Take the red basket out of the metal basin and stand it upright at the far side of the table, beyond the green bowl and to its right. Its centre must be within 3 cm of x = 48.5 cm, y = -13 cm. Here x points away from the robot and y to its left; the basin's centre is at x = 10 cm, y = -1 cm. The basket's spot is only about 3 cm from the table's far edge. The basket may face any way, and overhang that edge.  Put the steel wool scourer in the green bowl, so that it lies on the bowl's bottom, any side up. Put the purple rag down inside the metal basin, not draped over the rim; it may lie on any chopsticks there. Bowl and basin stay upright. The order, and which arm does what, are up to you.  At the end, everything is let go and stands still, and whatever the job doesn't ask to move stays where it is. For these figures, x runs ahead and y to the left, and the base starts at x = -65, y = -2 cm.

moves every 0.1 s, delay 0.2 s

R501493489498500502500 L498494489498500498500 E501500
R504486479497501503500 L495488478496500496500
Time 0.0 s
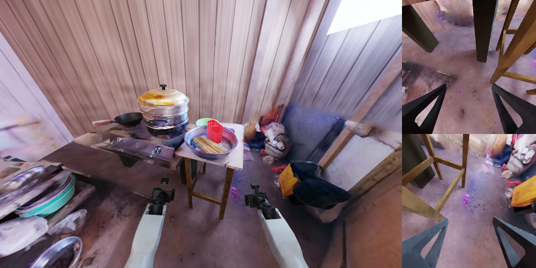C531 R588690362506562578599487502089e580658211 L440683367490557581599516500089e450658214 E500531

R505480471497501504500 L494484470495500495500
R506482467496501504500 L492484467494499495500
R504481466495501505500 L493483466494500494500
R502487480498501503500 L497490479496500496500
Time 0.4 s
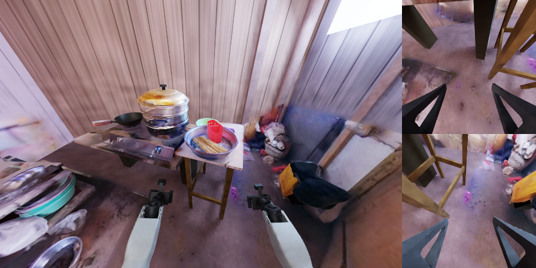C531 R588685354504566575600491502089e580658206 L438678359492562578599512500089e449658209 E500531

R501478478497501503500 L496485474495500496500
R501470465494501504500 L494477461492499494500
R500471478498500503500 L494478471495500497500e398471481
R503462478496499500500e620465494 L492473465492499498500e383459486
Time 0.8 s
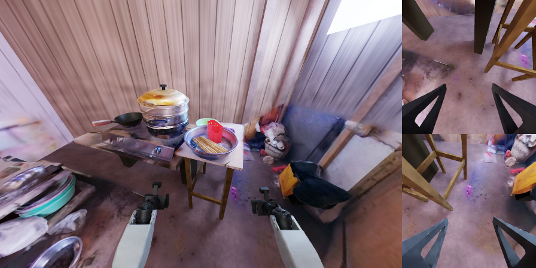C531 R588679344501571571600498500089e582657199 L438672348497567574600504500089e444657202 E500531

R503449472493500500500e632454503 L497460455490499497500e379449487
R496430472493499500500e633447516 L502443448489498497500e375440493
R489417471492498500500e637437530 L506433442487498498500e379435499
R490430473492498499500e623438530 L508444449488499498500e391437503
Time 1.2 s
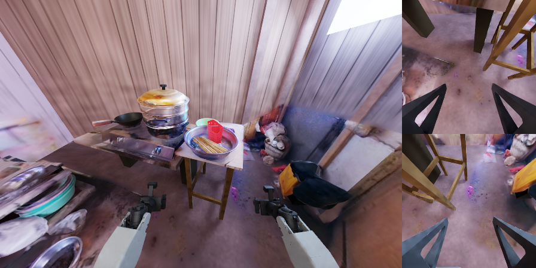C531 R589671341501571571600501498089e599653197 L436666343497569572600501503089e424651199 E500531

R488420472490498498500e613438539 L512436445487499499500e408443506
R489432475491498498500e601440538 L512449452488500500500e419447508
R488424474491497497500e574445534 L514442450490502499500e452456495
R491439477492498497500e561439526 L511455461491500501500e476462492
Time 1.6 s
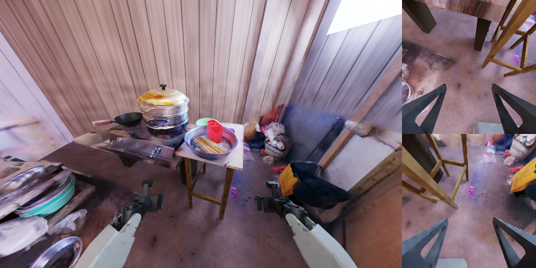C531 R587658338499572569600503498089e619644200 L436653335497573569600499506089e405641198 E500531

R490432481495496498500e538446518 L511452465496502499500e490460483
R495451488496498497500e516457509 L506469482498501499500
R499474498 L503484493496498501500
R497471497499500500500 L504474488498500499500
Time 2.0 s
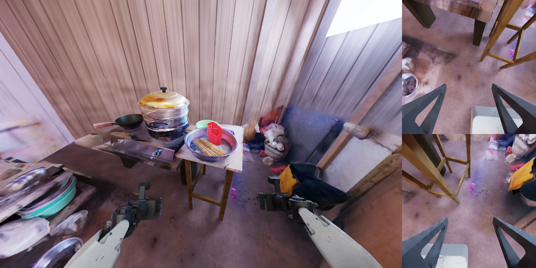C531 R584636333498577563600502502089e635627209 L440635322497578563600499507089e398627196 E500531

R497474496497501500500e497470497 L504473490499499498500
R499479499 L503481493496498501500
R498468498500500500500 L504475487498500499500
R497472497498501500500e499469498 L504474489498499498500
